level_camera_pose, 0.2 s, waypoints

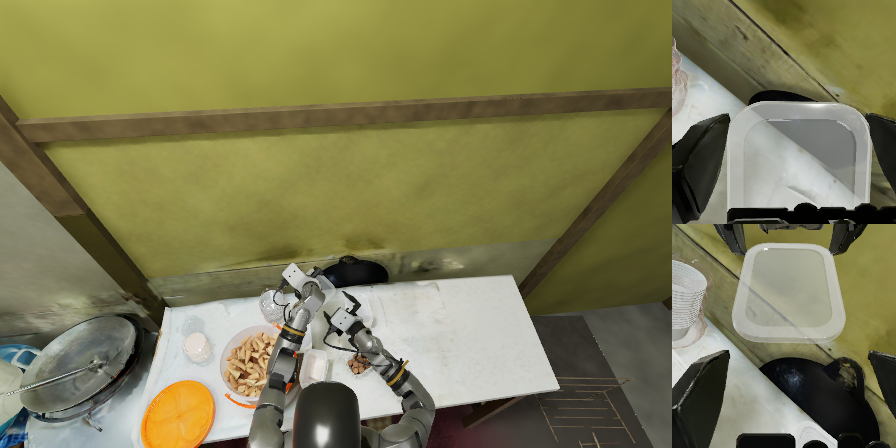R 7 922 478, -54 20 82, 67 -49 56, 81. L -83 899 556, -18 64 75, 66 -48 57, 77. Camera 1132, 1 75 66, 100 -1 0
R502731369446520582567451556081 L479725389482564575566452557077

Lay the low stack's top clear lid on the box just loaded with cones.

R501729369445519581566451556082 L479724389483563575566451557067
